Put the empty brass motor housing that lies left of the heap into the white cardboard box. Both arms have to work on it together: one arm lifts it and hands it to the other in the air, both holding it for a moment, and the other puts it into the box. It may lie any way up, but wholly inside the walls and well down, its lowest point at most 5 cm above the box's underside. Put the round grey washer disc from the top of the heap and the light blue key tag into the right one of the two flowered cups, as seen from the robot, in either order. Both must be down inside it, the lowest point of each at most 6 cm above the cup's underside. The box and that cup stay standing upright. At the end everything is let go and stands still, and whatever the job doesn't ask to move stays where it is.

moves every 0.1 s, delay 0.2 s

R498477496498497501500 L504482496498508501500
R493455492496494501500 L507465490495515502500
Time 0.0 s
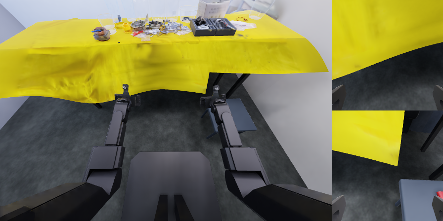C560 R575629351509551585599484500100e581607233 L440627354491551586599516501100e432607236

R495431494500493500500 L500444492499517504500
R497430494500493500500 L502441493500518504500
R497432494500494500500 L505442494500518504500
R497427498501494500500 L505441495500518504500
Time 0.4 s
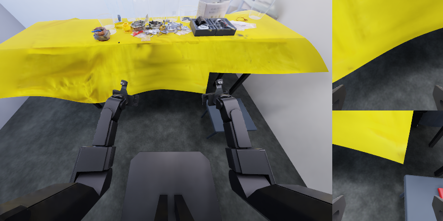C560 R571616346500561579599488510100e585606234 L443618350509560580596516478100e423604237

R497425498502493500500 L505443494499518504500
R498428497501494500500 L505445494499518504500
R498430496501494500500 L505446494499517504500
R496430496501494501500 L506449492498517504500
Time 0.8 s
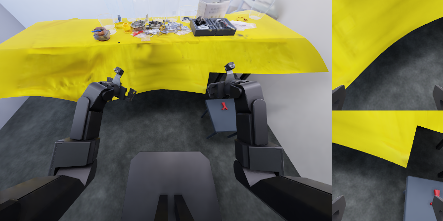C560 R569593342491566574598491520100e591602241 L447598346529565570586515451100e410596244

R499431495500495500500e571442540 L507449492499518504500
R498431495501494500500e603407538 L506450493499518505500e462453529
R504438490499491489500 L505451493498518505500e460445529
R495438491499492495500 L502454491497518507500
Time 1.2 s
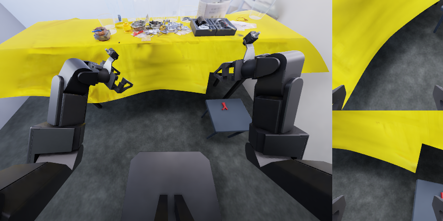C560 R567567339479568570596501527100e605589256 L452579342546569556569513428100e400585255

R488440491498492499500e536411526 L506455493497517504500
R495440491498493497500e529412516 L506458494496517503500e482449527
R501437492499495497500 L502458495495516504500e478438524
R497440492498494499500 L497458496496515506500
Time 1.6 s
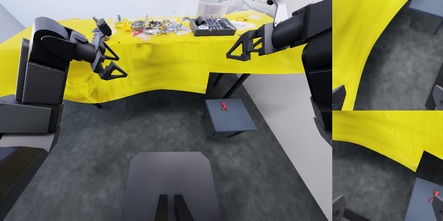C560 R564544334473573562592501539100e631551267 L457559337557573537543511411100e390565267

R500464498500497499500 L502462496496514504500
R507486505502503498500 L502470498496511504500e491441513
R503505504e506482492 L498476499497509504500e493448508
R501504503e506478491 L495487501498503503500
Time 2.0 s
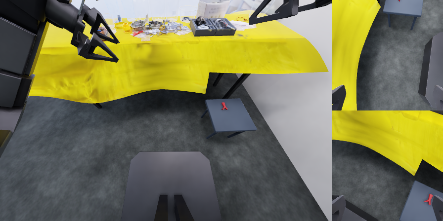C560 R562523331469573561589500546100e636527269 L461542333561577517519506402100e384542276

R507497502 L497491501498502502500
R503495502 L499490498497505501500e499477502
R500497502 L500487500498504501500e500472503
R501499502e505480490 L496485501500502502500
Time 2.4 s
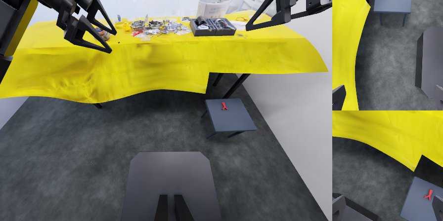C560 R563526331471575559589500545100e637523267 L461536332560580508509503400100e383529279

Re506476489 L496492499499502501500
R507501500 L499494500498502500500
R501502500 L500493500499502500500e500479500
R498503500 L499492500499502501500e500477499
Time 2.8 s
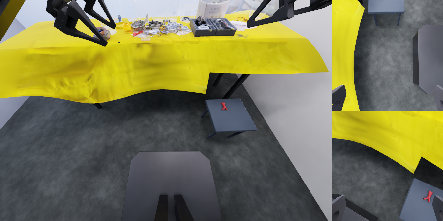C560 R563525331470575560589500545100e638518266 L462532332560580503503502400100e384521280

R499502500e503483492 L496492499499502502500
Re503481491 L496495502
R505497500 L498498501
Le499491497
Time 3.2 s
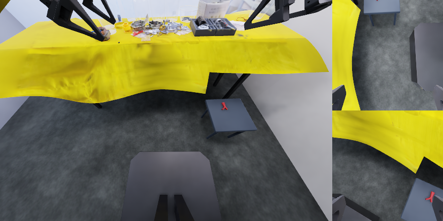C560 R562526331470575559589500545100e638516265 L462529331559581500499501400100e384514281

R498500500 Le499491497
L496499501
L496500501
L498500501
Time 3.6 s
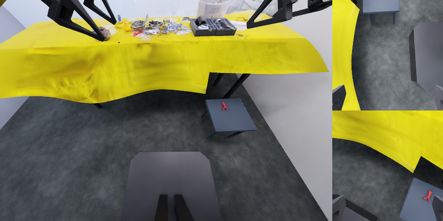C560 R563525332471575559589500545100e639514264 L463529331558581500498501400100e384512281

hold
hold
hold
hold
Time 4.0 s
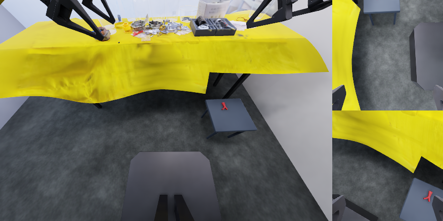C560 R563525332470575559589500545100e639514264 L462529331558581500499501400100e384512281

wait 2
B505500500
B510500500
B515501500
B519501500
B520501500
B520501500
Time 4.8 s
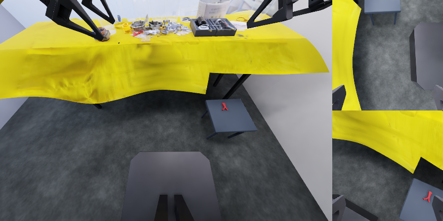C560 R563525332471575559590500545100e639513264 L462529332558581500499501400100e384512281

B520502500
B520502500
B520502500
B520502500
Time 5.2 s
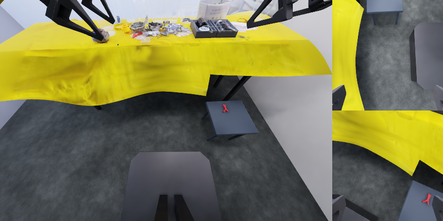C560 R559523331470575559589500546100e636511264 L458526329558581501501501400100e381510277

B520502500
B520502500
B520502500
B520502500
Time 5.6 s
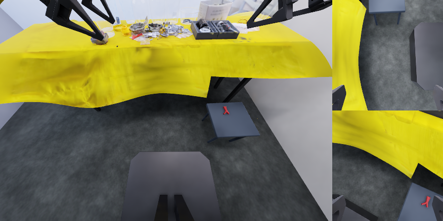C560 R561525332470575559589500546100e638513266 L460528331558581501501501400100e383512278

B519503500
B519503500
B519503500
B520502500
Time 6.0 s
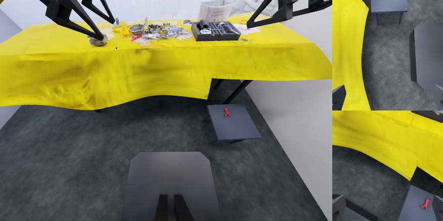C560 R561524329470575559589500545100e637512262 L459527328558581501500501400100e382511277

B520502500
B520502500
B520502500
B520502500
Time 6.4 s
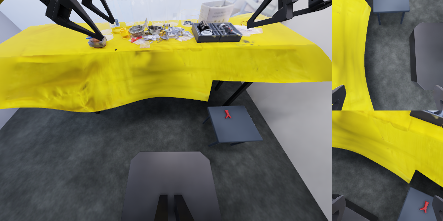C560 R560523329470575559589500546100e636511262 L458526328558581501500501400100e381510276

B520503500
B520503500
B520503500
B520502500
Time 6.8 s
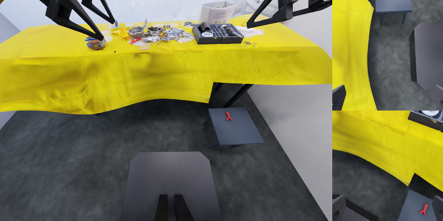C560 R563523329470575559589500546100e640511262 L461527328558581501500501400100e384510276

B520502500
B520502500
B520502500
B519503500
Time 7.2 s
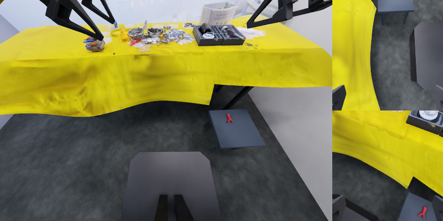C560 R562525331470575559589500545100e638513264 L460528331558581500500501400100e383512279

B519503500
B519503500
B520502500
B520502500
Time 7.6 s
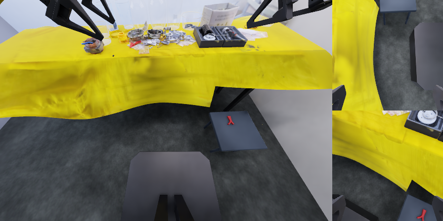C560 R560524330470575559589500546100e637512263 L459527328558581501501501400100e382511276

B520502500
B520502500
B520502500
B520502500
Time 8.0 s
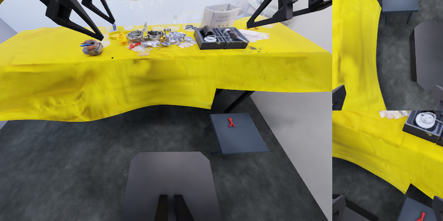C560 R564525334470575559589500546100e641513266 L463528332558581501500501400100e385512280

B520503500
B520503500
B520503500
B520502500
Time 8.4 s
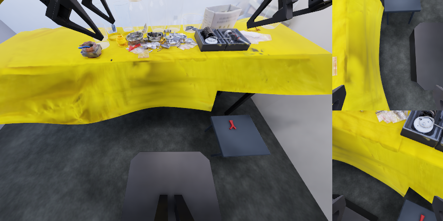C560 R563524332469575559589500546100e640512265 L462527330558581501501501400100e385511277

B519502500
B519502500
B519502500
B520503500
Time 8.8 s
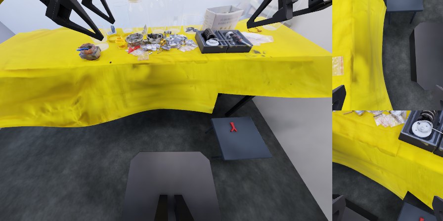C560 R563523334470575559589500546100e639512267 L461527333558581501500501400100e384510281

B520503500
B520503500
B520502500
B520502500
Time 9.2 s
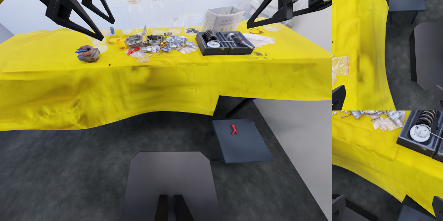C559 R562525332470575559589500546100e639513265 L460528330558581501501501400100e383512278

B520502500
B520502500
B520502500
B520503500
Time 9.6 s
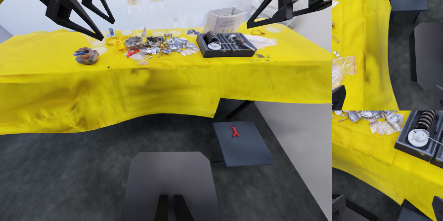C560 R565522337470575559589500545100e641510269 L463525336558581500500501400100e386509285

B520503500
B520503500
B520502500
B520502500
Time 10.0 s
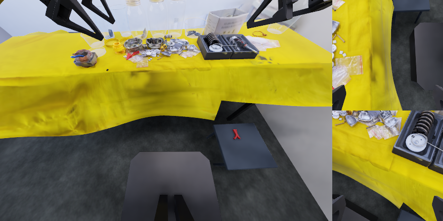C560 R559524334470575559589500546100e636512267 L458527333558581501500501400100e381511281

B519502500
B519502500
B519503500
B520503500
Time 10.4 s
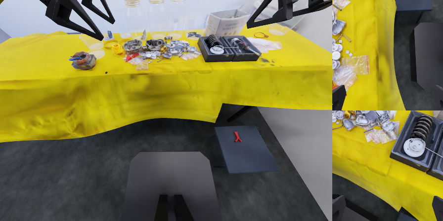C560 R563527330470575559589500545100e639515262 L461531330558581500499501400100e384514278

B520503500
B520502500
B520502500
B520502500
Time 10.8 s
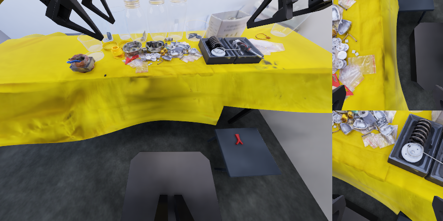C560 R563522329470575559589500546100e640510262 L462525327558581501501501400100e385509275

B520502500
B520502500
B520503500
B520503500
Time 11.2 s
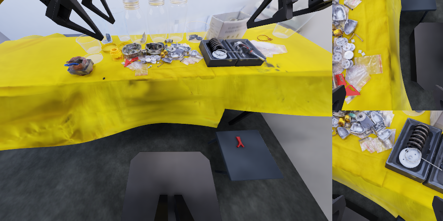C560 R566524332470575559589500546100e642512264 L464527330558581501500501400100e387511278

B520503500
B520502500
B520502500
B520502500
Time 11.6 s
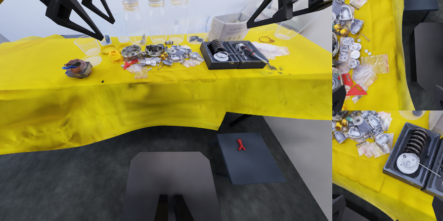C559 R561524332469575559588500547100e638512266 L459527330558581501501501400100e383511277

B519502500
B519502500
B519503500
B520503500
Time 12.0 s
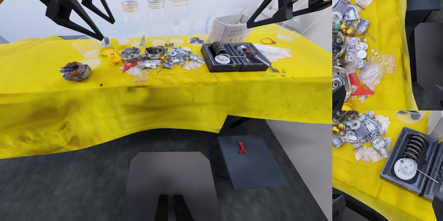C560 R562523331470575559589500545100e639512263 L461527330558581501500501400100e383510278

B520503500
B520502500
B520502500
B520502500
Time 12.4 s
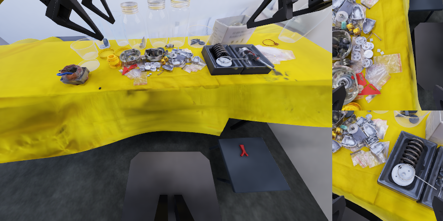C560 R563525332470575559589500545100e639513264 L461528331558581500500501400100e384512279

B520502500
B520503500
B520503500
B520503500
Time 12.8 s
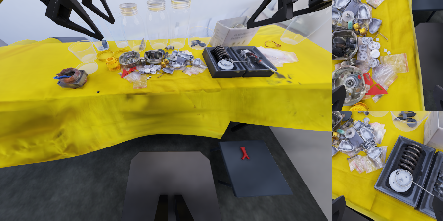C560 R561526334470575559589500545100e638514267 L460529333558581500500501400100e382513281

B520502500
B519502500
B519502500
B519502500
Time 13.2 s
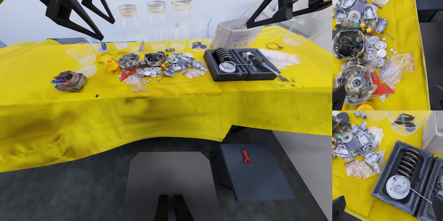C559 R559523334470575559589500545100e635511267 L457526333558581501500501400100e380510281

B520502500
B520502500
B520503500
B520503500
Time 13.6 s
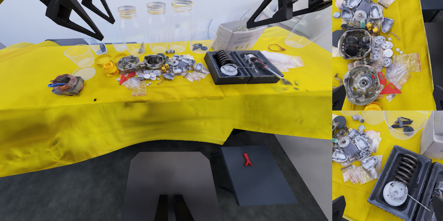C560 R561523331470575559589500545100e638512264 L460527330558581500500501400100e382510278

B520503500
B520502500
B520502500
B520502500
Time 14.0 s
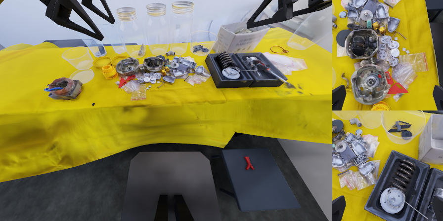C560 R567522334470575559589500545100e643511266 L465526333558581500499501400100e387509282

B520502500
B520503500
B519503500
B519503500
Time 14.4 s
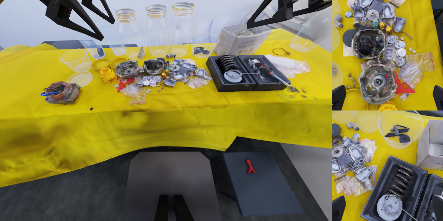C560 R562524332470575559589500546100e639512265 L461527330558581501500501400100e384510278

B519502500
B520502500
B520502500
B520502500
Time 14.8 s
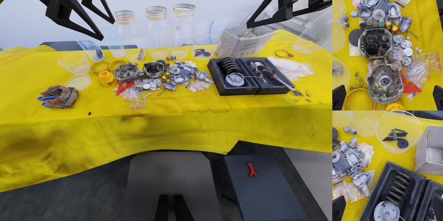C560 R562525332470575559589500545100e638513264 L460528331558581500500501400100e383512279

B515502500
B510502500
B505502500
hold
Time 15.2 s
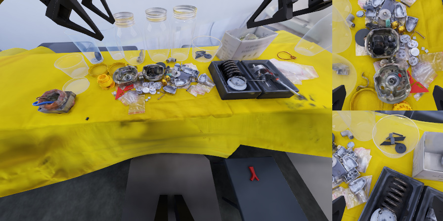C559 R563522332470575559589500546100e640510265 L461525331558581501501501400100e384509278

hold
hold
L500514493500496504476
L499527486501491508476
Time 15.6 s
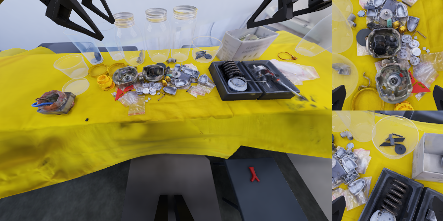C561 R561528333470575559589500545100e637517265 L460532332558581500500501400100e382515280

L498530477502493510489
L499535474501495510478e489492481
L501535475501494510477e491489484
L497530476501494512488
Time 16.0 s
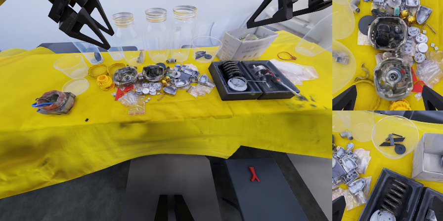C561 R561528333470575559589500545100e637517265 L459540330550586509513503401069e379516276

L502513482502499506500
L502513485501499504477
L499516489501496505477e497493494
L499516486500498505488e498490494
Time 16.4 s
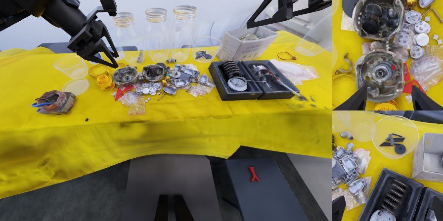C561 R561528333470575559589500545100e637517265 L459550324539591514521506402045e377514273

L498511488501499505500
L499507491502499503500
L499506492502499503500
L499507492501499503500
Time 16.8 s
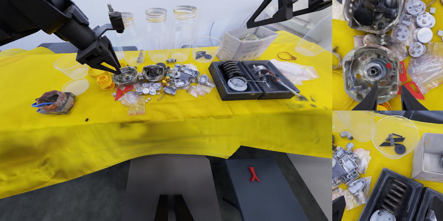C561 R561528333470575559589500545100e637517265 L459556321533593516526507404026e377512272

L499509492500499502500e499493497
L498509492500499502500e499491497
L496505494501499504500
L498501495
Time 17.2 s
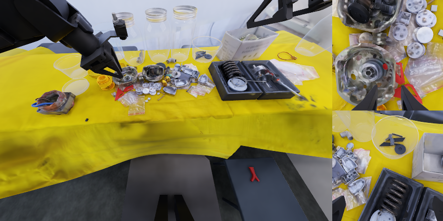C561 R561528333470575559589500545100e637517265 L459559319531594517528508404026e377512272

L500499496
L499499497
L499499497
L499499498
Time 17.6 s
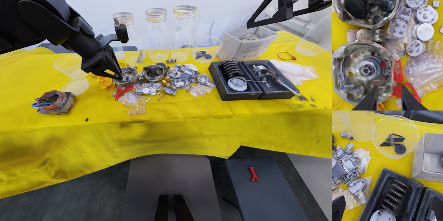C561 R561528333470575559589500545100e637517265 L459560319529594518529509405026e377510272

L499500498
hold
hold
hold
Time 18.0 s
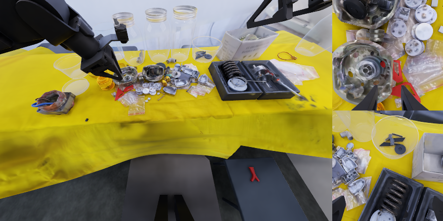C561 R561528333470575559589500545100e637517265 L459560318529594518528510405026e377510272

hold
L501509501
L502516501500501500500
L504519499
L504519498
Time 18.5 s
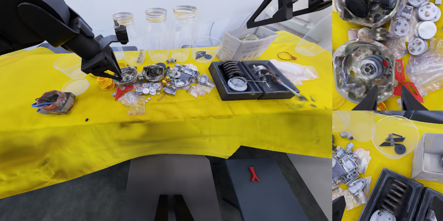C561 R561528333470575559589500545100e637517265 L459560319528594520528512405026e377510271

L504515499498502499500
L505512499
L504512501
L505512501
